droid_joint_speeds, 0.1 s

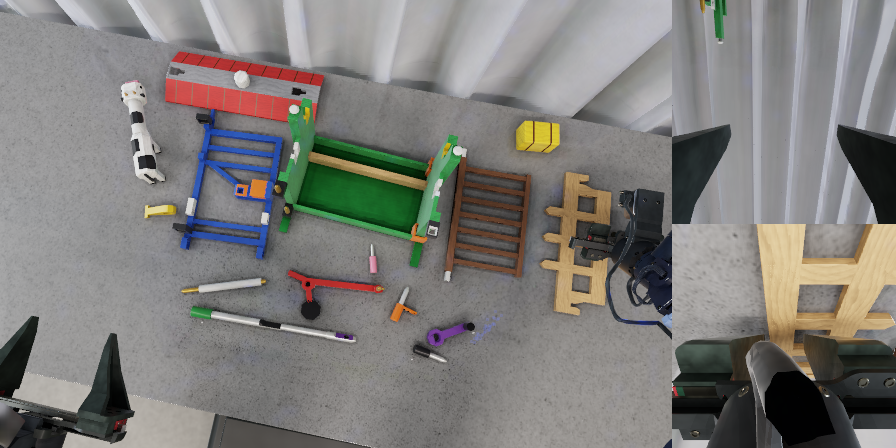R joints -23 152 102 -12 -12 -21, 534 -446 13, 50 1 -87, -1 100 1, 39. L joints -3 4 0 -2 -1 -3, 246 248 290, 100 -2 -9, 2 100 -5, 86. Camera 311 -16 768, 21 3 -98, 18 -98 1

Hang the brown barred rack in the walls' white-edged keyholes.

[0.00, -0.04, -0.01, -0.02, 0.00, 0.00, 0.54, 0.00, 0.00, 0.00, 0.00, 0.00, 0.00, 0.00]
